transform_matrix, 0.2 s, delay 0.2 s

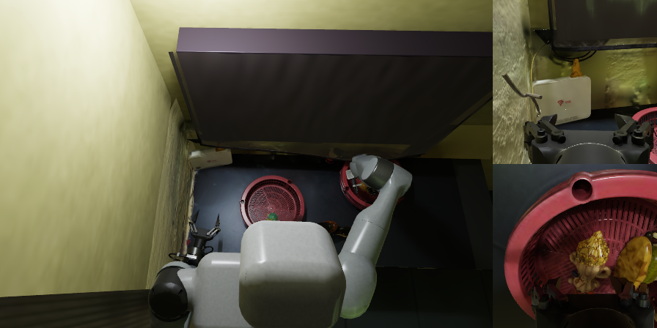R 477 -562 96, 0 -47 -88, 99 11 -6, 78. L 298 208 204, 95 -16 -26, -16 -99 -1, 89. Camera 18 21 1540, 36 2 -93, 3 -100 -1
right matrix: -0.124 0.992 0.003 0.477 0.875 0.111 -0.472 -0.562 -0.469 -0.056 -0.882 0.096; gripper: 0.078
left matrix: 0.252 -0.164 0.954 0.298 -0.051 -0.986 -0.156 0.208 0.966 -0.009 -0.257 0.204; gripper: 0.089

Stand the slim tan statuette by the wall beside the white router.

right matrix: -0.096 0.994 0.046 0.478 0.872 0.106 -0.478 -0.573 -0.480 -0.006 -0.877 0.075; gripper: 0.079
